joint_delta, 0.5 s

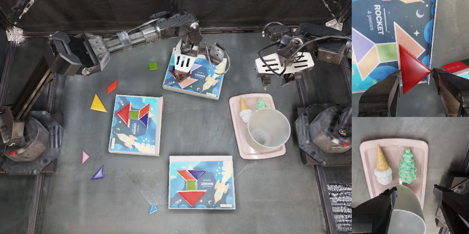R joints -34 -21 40 0 71 50, 127 -281 143, -2 -2 -100, 9 -100 2, 45. L joints 27 47 -38 -7 90 39, 207 -8 67, -19 8 -98, -96 21 20, 40. Camera -279 25 918, 37 -1 -93, -3 -100 0

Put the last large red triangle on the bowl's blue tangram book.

R500500500500500500501 L493522467491501500489
